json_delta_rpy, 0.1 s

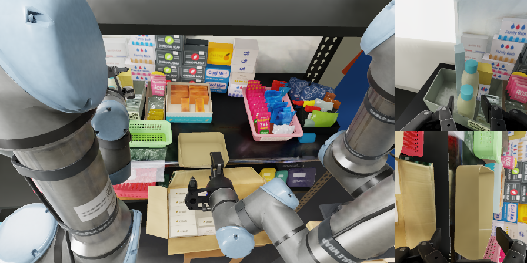R 235 -8 28, 89 -2 -45, 45 0 89, 87. L 435 304 174, 84 20 -50, 23 -97 0, 47. Camera -175 125 725, 62 -11 -78, -11 -99 6

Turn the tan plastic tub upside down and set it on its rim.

{"right": {"position": {"x": 0.6, "y": -0.1, "z": -0.2}, "rotation": {"roll": 0.1, "pitch": -2.1, "yaw": 0.0}, "grip": 1.00}, "left": {"grip": 0.53}}
